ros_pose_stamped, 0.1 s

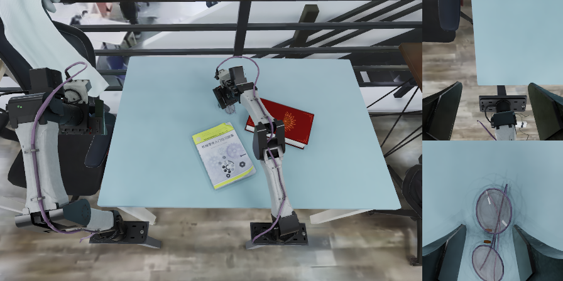R 594 -105 19, 49 40 -78, 60 -80 -2, 60. L 269 341 300, 45 -2 -89, -1 -100 1, 87. Camera -97 -36 957, 46 0 -89, 1 -100 1
right_pose: {position: {x: 0.5944, y: -0.1046, z: 0.0189}, orientation: {x: -0.894, y: -0.297, z: -0.314, w: 0.117}}
right_gripper: {position: 0.0602}
left_pose: {position: {x: 0.2688, y: 0.3410, z: 0.3004}, orientation: {x: 0.973, y: -0.004, z: 0.232, w: 0.008}}
left_gripper: {position: 0.0870}

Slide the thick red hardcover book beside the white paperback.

right_pose: {position: {x: 0.5836, y: -0.1161, z: 0.0566}, orientation: {x: -0.896, y: -0.294, z: -0.314, w: 0.113}}
right_gripper: {position: 0.0610}
left_pose: {position: {x: 0.2686, y: 0.3409, z: 0.3005}, orientation: {x: 0.973, y: -0.004, z: 0.232, w: 0.008}}
